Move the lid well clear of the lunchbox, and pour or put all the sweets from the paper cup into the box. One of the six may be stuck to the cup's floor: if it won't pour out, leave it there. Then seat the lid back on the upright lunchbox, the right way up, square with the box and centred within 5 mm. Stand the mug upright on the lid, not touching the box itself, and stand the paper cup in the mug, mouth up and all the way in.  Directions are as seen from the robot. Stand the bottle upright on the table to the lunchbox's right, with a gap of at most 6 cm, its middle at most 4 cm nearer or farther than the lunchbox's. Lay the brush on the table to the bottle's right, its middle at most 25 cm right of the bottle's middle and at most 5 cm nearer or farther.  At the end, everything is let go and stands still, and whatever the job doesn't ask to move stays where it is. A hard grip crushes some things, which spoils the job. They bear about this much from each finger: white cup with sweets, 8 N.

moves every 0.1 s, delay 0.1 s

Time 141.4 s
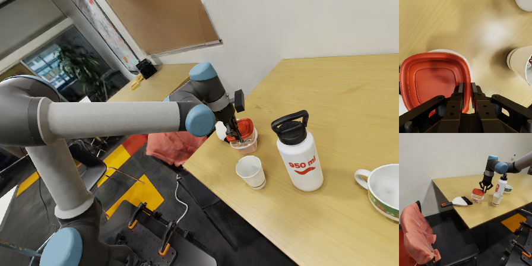C533 R474624391499600500483500401010

R500496500
R500497500
hold
hold
hold
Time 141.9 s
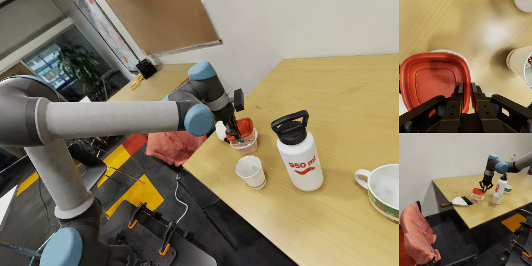C533 R474623391500600500483500401010

hold
R499503500
R498507500500501500490
R498513501
R497517501500502500490
R497519501
R498518500500502500490
R499514501
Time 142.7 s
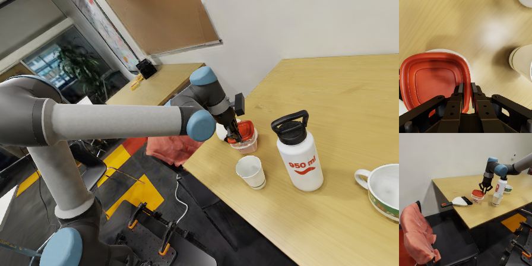C533 R473628391500600500481500402010

R499510501
R499506500
R499505500
R499504500
R499504500
R499504500
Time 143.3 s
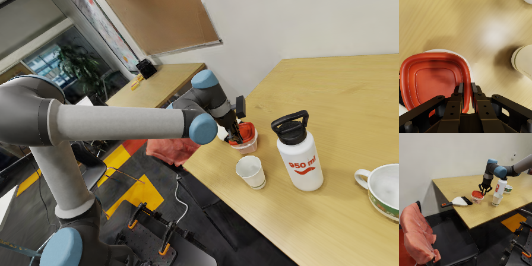C533 R473630391500600500480501402010

R499503500
hold
hold
hold
hold
R500500500500500500514
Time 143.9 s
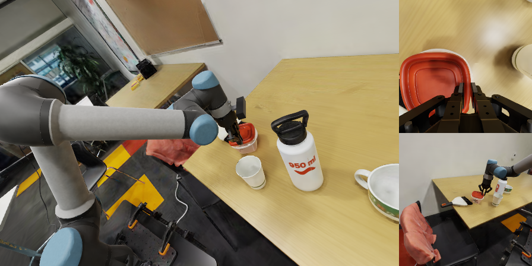C533 R473631391500600500480500402010

R500500500500500500514
R500500500500500500514
R500500500500500500505
hold
hold
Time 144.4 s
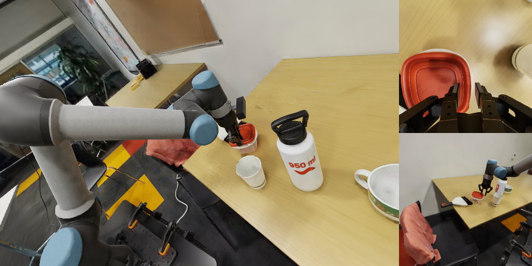C533 R473631391500600500480500402024

R500495500
R500490500
R500480496
R501471492
R500462478500501500508
R499458468500501500508
R497457451500502499508
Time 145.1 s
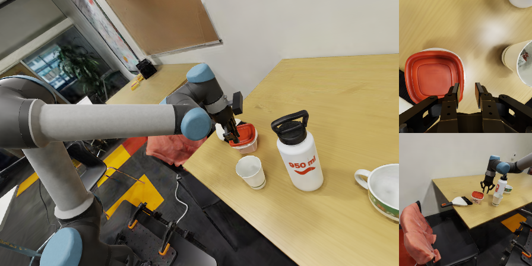C533 R472621386499600500480500402028

R496458443
R497462434500502499500
R499465434
R507471433500502500500
R514476435
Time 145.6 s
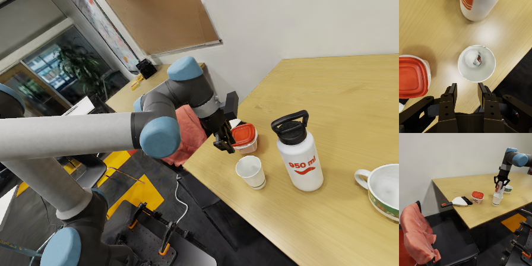C533 R471605360499600500477500403032

R527484436500502500500
R535489438500502499500
R544493438
R547496439500502499500
R549498440
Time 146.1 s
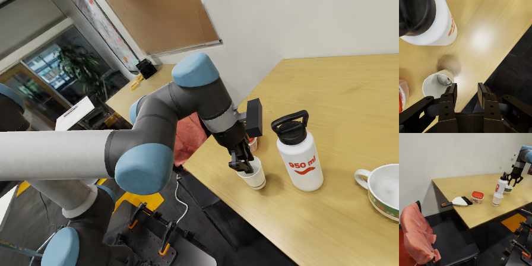C533 R484600332500600500474500403032

R549499441500502500500
R552503448500502500500
R556508455
R561515467500502499500
R564520474500502499500
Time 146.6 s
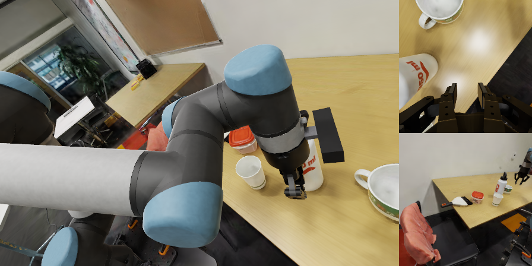C533 R507602308499600500471500404032

R566525482
R567527486500502500500
R559524490
R551520492500502500500
R535514494
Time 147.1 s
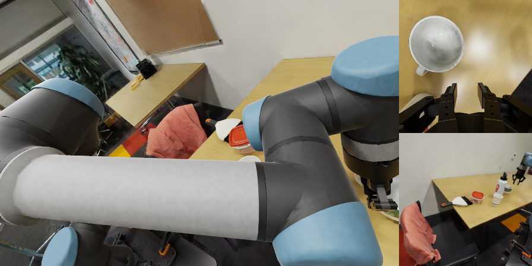C533 R535614301500600500468500405032

R526510496
R512504498
R505500499
R500498499
R501498499
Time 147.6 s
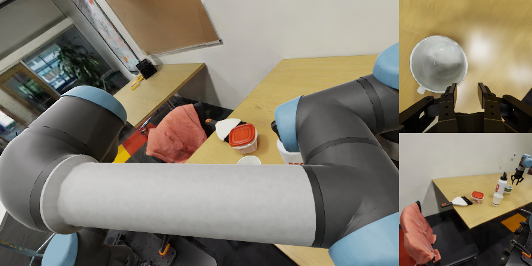C533 R543618300500600500468500405032

R501497499
R501497499
R500498499
R501498500
R501498500
R500498500
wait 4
R503504499
R506508498
R510518497
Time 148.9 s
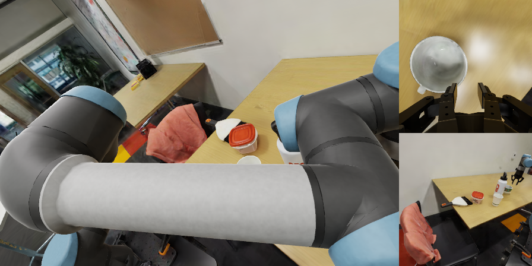C533 R544618299500600500468500405032

R512525496
R513533495
R513536495
R508534497
R505529499
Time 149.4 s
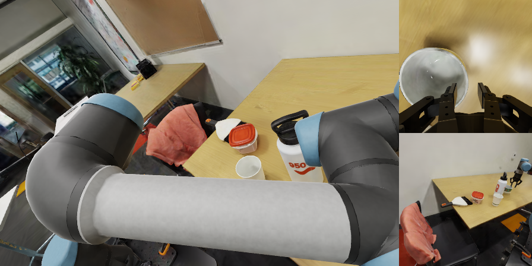C533 R549629298500600500468500405032

R501520500
R500515500
R499509500
R499508500
R498507500
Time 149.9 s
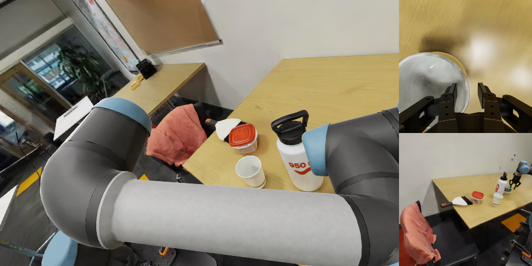C533 R550634297501600500468500405032

R498507500
R499507500500501501468
R499506500500501501468
R499504500500501501469
R499502500500500500485
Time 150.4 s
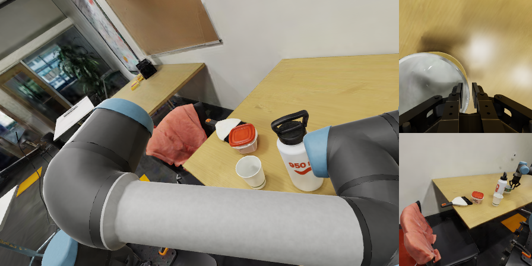C533 R550635297500600500467500406012

R499502500500500500492
R499502500500500500492
R499502500500500501491
hold
hold
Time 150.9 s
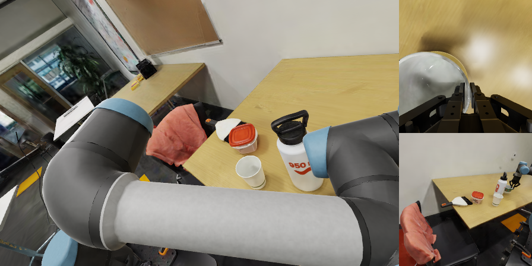C533 R550635297500600500467500406009

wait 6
R499498500
R499494500
R500486503
R501478506500499500492
R504467517500497499492
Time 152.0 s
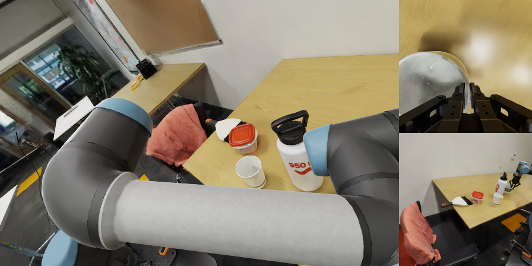C533 R549634298499600500467499405008

R506460527500494499492
R509455543500491498492
R511455553500489498492
R511456563500488498492
R511457566500487498492
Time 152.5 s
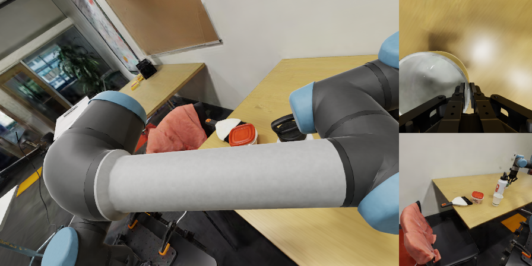C533 R551620314499600500478499402008

R502465567500486499492
R495471566500486499492
R482480565500486499492
R476482564500487499492
R465487563501486499492
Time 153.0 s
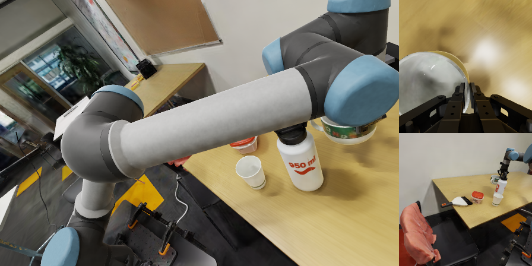C533 R549609343499600500499500400008

R461489563501487499492
R457491563501486498492
R458491563500487498492
R453491557500486498492
R450492551500486499492
